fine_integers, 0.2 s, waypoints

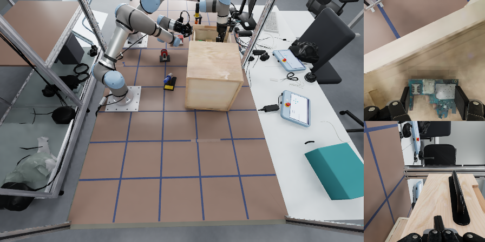R 566 140 220, 92 -34 -17, 16 -6 99, 0. L 761 -30 229, 14 -9 -99, -51 -86 1, 59. Camera 424 -1124 996, 2 48 -88, 100 -2 2
56589,14021,21978,14990,10432,8767,18,76093,-2988,22873,29753,-8120,2413,5937

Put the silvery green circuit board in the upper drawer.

56590,14021,21979,14989,10433,8772,22,76090,-3084,22727,29762,-8140,2386,1970
